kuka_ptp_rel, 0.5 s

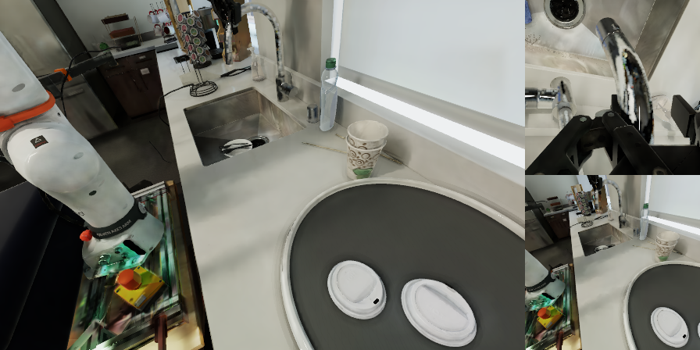R joints 26 2 8 -103 16 123 8, 519 402 321, 12 38 -92, -32 89 32, 51. Camera 276 -495 435, 20 71 -67, 91 -39 -15

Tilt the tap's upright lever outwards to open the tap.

PTP_REL {A1 0.29, A2 -5.04, A3 0.36, A4 -5.32, A5 0.89, A6 0.55, A7 0.47}
GRIP(68.6)
